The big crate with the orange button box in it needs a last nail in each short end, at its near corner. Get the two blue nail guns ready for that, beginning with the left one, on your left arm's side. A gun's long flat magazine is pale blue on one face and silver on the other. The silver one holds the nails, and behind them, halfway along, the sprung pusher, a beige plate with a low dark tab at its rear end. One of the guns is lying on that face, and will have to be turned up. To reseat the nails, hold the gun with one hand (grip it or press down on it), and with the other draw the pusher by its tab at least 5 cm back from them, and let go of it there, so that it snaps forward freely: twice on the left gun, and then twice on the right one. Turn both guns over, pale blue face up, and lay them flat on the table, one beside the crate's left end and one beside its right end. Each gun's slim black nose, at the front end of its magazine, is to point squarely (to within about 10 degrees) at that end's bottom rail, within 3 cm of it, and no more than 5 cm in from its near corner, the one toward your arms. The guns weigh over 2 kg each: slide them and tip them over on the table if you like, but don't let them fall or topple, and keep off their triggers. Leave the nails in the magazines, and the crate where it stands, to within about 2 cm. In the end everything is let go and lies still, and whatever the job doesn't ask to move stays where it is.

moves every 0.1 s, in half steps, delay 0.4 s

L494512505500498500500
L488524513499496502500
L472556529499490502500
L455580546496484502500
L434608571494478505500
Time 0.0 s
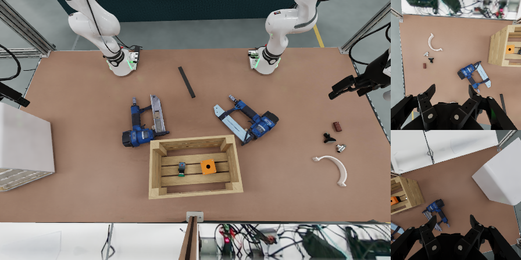C570 R350610314497600494403498525090e360566434 L624616324505600503401506490090e623566439

L422624592491474506500
L419632607491470506500
L420634615489470505500
L422634616489470505500
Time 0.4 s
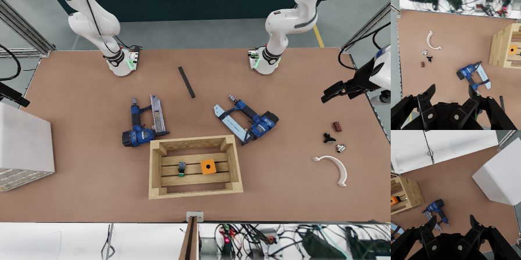C570 R350610314497600494403498525090e360566434 L619626326505600504401505485090e622565443

L423634615488470506500
L425634611488468506500
L426634607488468506500
L431634600488468503500
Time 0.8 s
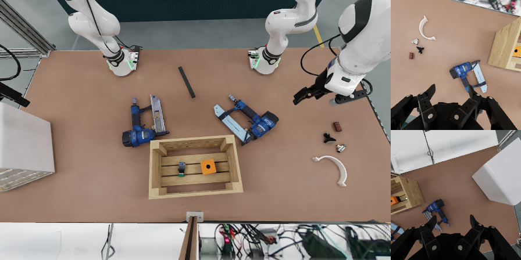C570 R350610314497600494403498525090e360566434 L607647338502600502404503471090e621564454

L433636594488468503500
L440640585488468503500
L444644575489470505500
L458634559489472505500
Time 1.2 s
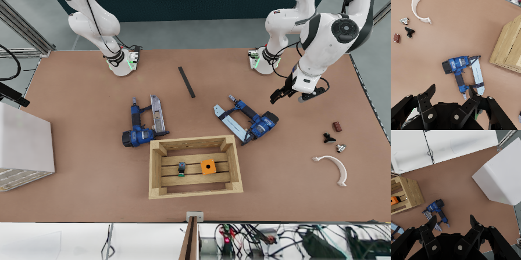C570 R350610314497600494403498525090e360566434 L595669352500600499410500457090e619564463

L464628543492474504500
L474602526495478504500
L479580512498484503500
L489546502499490502500
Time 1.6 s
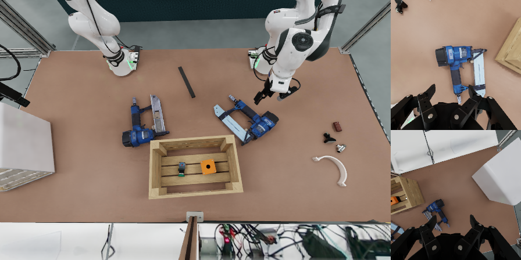C570 R350610314497600494403498525090e360566434 L586691363500600493416496445090e617564464

L499522494497494500500
L505506493
L506498492
L506496495
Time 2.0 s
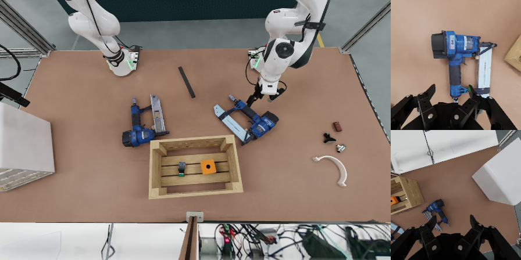C570 R350610314497600494403498525090e360566434 L582704367499600492422494438090e615564458

L506496495
L505496496
L507496497
L506496499
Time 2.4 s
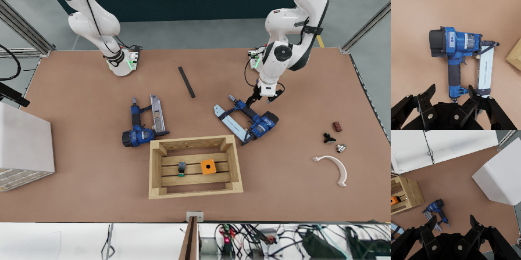C570 R350610314497600494403498525090e360566434 L582706367498600492422494437090e615564455

L504498501
L503498502
L502498501
L500498503
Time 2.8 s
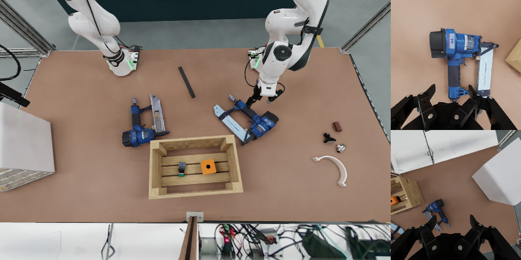C570 R350610314497600494403498525090e360566434 L582706366499600491423493437090e615564455

L503498502
L503498502
L503498502
hold
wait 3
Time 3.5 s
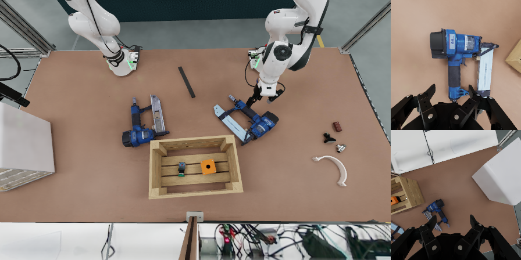C570 R350610314497600494403498525090e360566434 L582705366499600490423494437090e615564456

hold
hold
L498510499
L498520496
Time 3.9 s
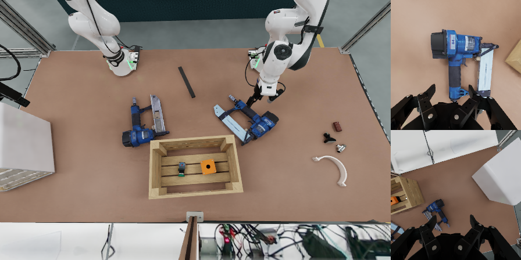C570 R350610314497600494403498525090e360566434 L583705366500599490423493437090e615564456

L497544493
L495566489503500502500
L492588487505500503500
L488602486508500506500
L485602487508498506500
L482598487508498506500
L482588484508498506500
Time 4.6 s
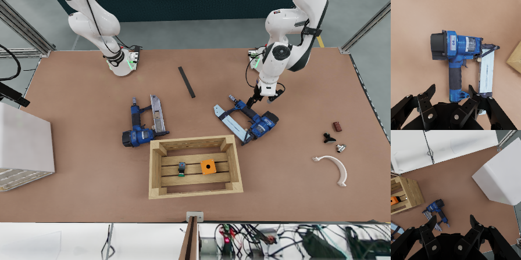C570 R350610314497600494403498525090e360566434 L584709366501599487422493438090e615564451

L483578478508498506500
L488564479507498505500
L488554482505498503500
L488540486
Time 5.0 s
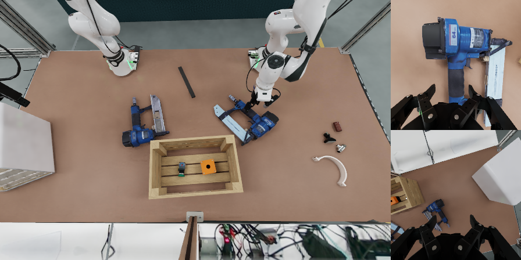C570 R350610314497600494403498525090e360566434 L584722366501599489422493438090e616567437

L487528488
L488520489
L491516489
L494516488
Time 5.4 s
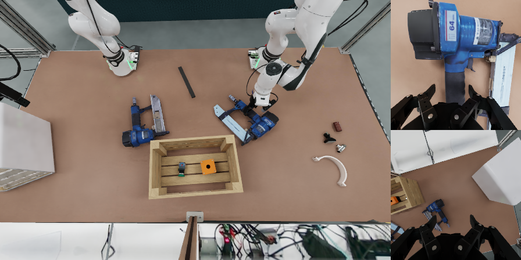C570 R350610314497600494403498525090e360566434 L583728365499599490422493437090e618570427

L495516489
L496516492503500500460
L495514497504500501460
L497510498502500501460
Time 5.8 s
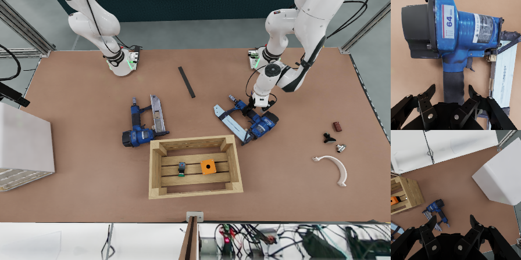C570 R350610314497600494403498525090e360566434 L583729364499599490422493437090e618571425

L498504499502500501460
L502498501500500500460
L502498501500500500460
L502498501500500500460
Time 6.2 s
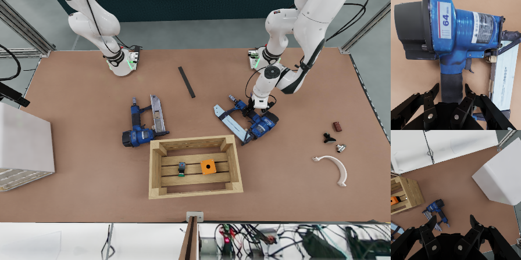C570 R350610314497600494403498525090e360566434 L582731363499600491423493437057e617571423

L502498501500500500460
hold
hold
hold
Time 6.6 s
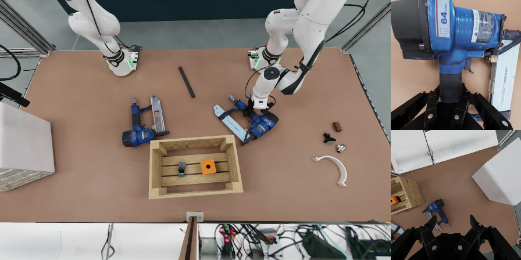C570 R350610314497600494403498525090e360566434 L582731363499600491423493437055e617572422

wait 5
L502492501503500502490
L503486500505500503490
L504468498511498505490
L505452496516498509490
L514438498519502511490
L526428499518506513490
L552430510514520508490
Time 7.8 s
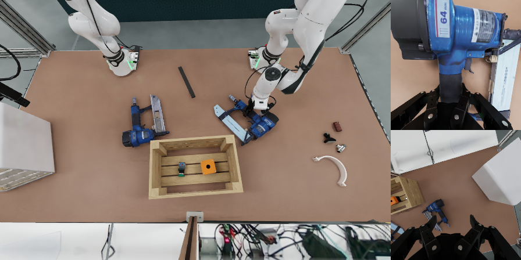C570 R350610314497600494403498525090e360566434 L582731363496600495423494437055e618572423

L573434518510532503490
L606444527504548498490
L631452530500556497490
L655458524496564495490
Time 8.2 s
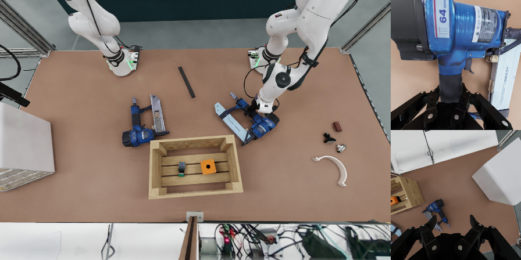C570 R350610314497600494403498525090e360566434 L583726364487599508422495438055e621570426

L673462520495566494490
L682462510495568494490
L688464499493570493490
L690464486496570492490
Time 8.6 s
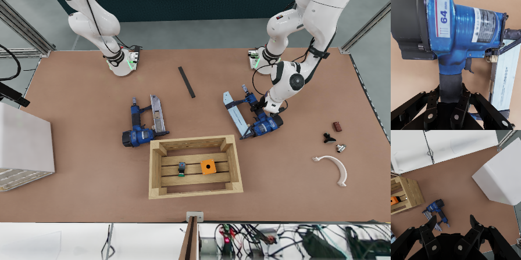C570 R350610314497600494403498525090e360566434 L594723369487598516409494459055e622568431

L688464474496570492490
L682464465496570492490
L676464456497570493490
L664466463500566493490
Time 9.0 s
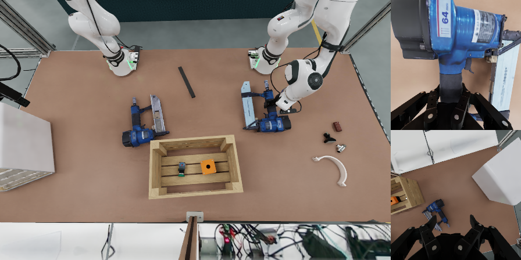C570 R350610314497600494403498525090e360566434 L621722372492598519400493498055e625567435

L656470471500564493490
L645472493502560494490
L636472513502556494490
L631472527501556491490
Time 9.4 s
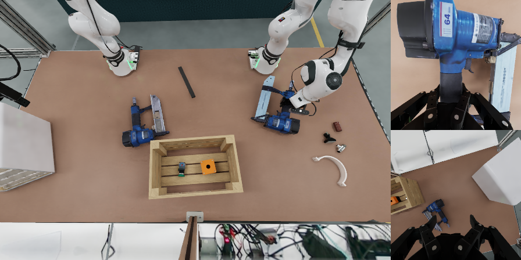C570 R350610314497600494403498525090e360566434 L645721370501598519406494534055e630567435

L625472535501556491490
L616470537500556490490
L610470539500556490490
L598464538502552487490
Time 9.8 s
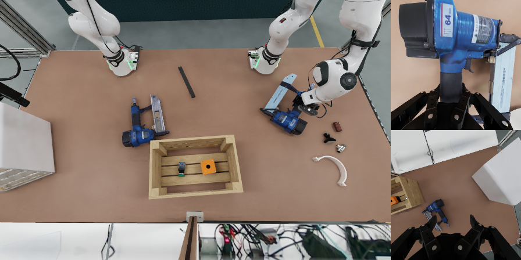C570 R350610314497600494403498525090e360566434 L661720370505598519418494557055e634568434

L588458536504550483490
L565444527508540471490
L543430519511532464490
L513410509516518450490
